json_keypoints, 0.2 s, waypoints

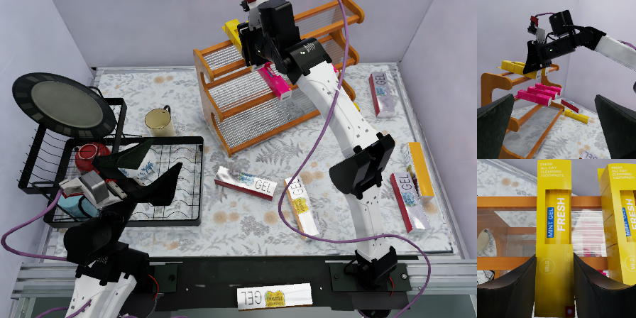R 507 3 319, 80 41 -44, 46 -89 0, 36. L 168 187 362, 64 -51 58, -69 -71 13, 91. Camera -183 23 941, 50 1 -86, -1 -100 -2
{"right": {"points": [411.5, -46.8, 372.1, 494.6, 27.2, 319.3, 520.1, -22.2, 319.5]}, "left": {"points": [91.8, 248.3, 292.7, 130.2, 147.8, 369.4, 206.4, 226.9, 354.9]}}

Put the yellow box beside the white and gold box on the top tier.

{"right": {"points": [411.0, -47.3, 372.9, 490.0, 36.2, 321.7, 524.7, -31.2, 321.6]}, "left": {"points": [91.8, 248.3, 292.8, 130.2, 147.8, 369.5, 206.4, 226.9, 355.0]}}
